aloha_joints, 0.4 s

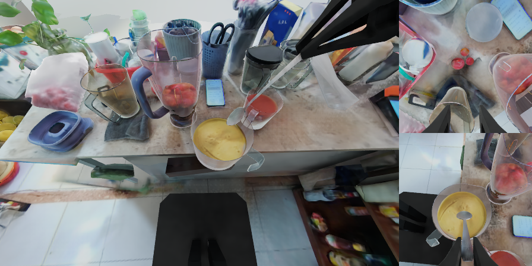R joints -90 59 67 -120 -113 30 67, 395 -118 296, -5 71 -70, 100 9 3, 11. L joints 117 -33 -101 78 110 2 -89, 633 162 322, 13 -12 -98, -67 -74 0, 27. Torso joints 80. Base. Camera 217 25 381, 50 0 -86, -1 -100 0
[2.036, -0.578, -1.758, 1.355, 1.927, 0.034, -1.550, 0.27, -1.572, 1.029, 1.162, -2.100, -1.969, 0.526, 1.173, 0.11, 0.080, 0.000, 0.000, 0.000]

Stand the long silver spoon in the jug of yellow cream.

[2.036, -0.578, -1.758, 1.355, 1.927, 0.034, -1.550, 0.29, -1.428, 1.058, 1.195, -2.132, -1.792, 0.576, 1.071, 0.00, 0.080, 0.000, 0.000, 0.000]
